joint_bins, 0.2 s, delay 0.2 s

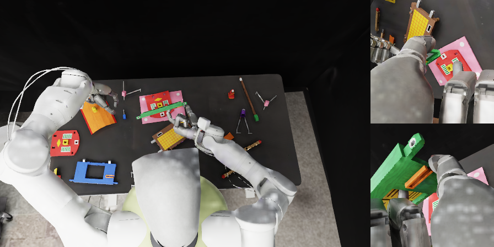R joints 34 -36 33 96 96 -16 -8, 502 -12 181, 94 30 17, 28 -95 10, 48, tips -45 -64 203, -43 -122 201, -20 -74 103, 1 -77 96, 20 -84 87. L joints 130 -39 -63 74 -46 40 10, 479 256 231, -49 -27 -83, 85 7 -53, 41, tips -47 69 201, -46 119 201, -20 74 102, 0 76 96, 18 82 86. Camera 58 -20 1217, 33 -2 -94, -3 -100 1

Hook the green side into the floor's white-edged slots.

129 127 129 128 135 121 129 2 128 128 128 128 128 128 128 128 128 128 128 128 128 128 128 122 132 130 124 135 129 128 107 128 128 128 128 128 128 128 128 128 128 128 128 128 128 128
